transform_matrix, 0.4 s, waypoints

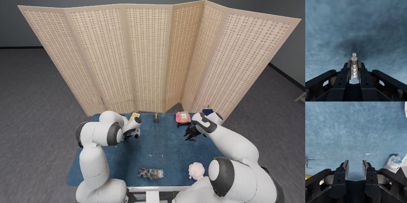R 410 -269 218, -5 51 -86, -100 -10 0, 28. L 451 278 35, -10 46 -88, -99 -9 6, 10. Camera -89 -21 1150, 69 4 -72, 6 -100 0
right matrix: 0.085 -0.995 -0.048 0.410 -0.852 -0.097 0.515 -0.269 -0.517 -0.003 -0.856 0.218; gripper: 0.028
left matrix: 0.046 -0.994 -0.096 0.451 -0.885 -0.085 0.458 0.278 -0.464 0.064 -0.884 0.035; gripper: 0.010

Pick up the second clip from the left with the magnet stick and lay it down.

left matrix: 0.081 -0.995 -0.051 0.464 -0.862 -0.096 0.498 0.290 -0.500 0.003 -0.866 0.034; gripper: 0.000
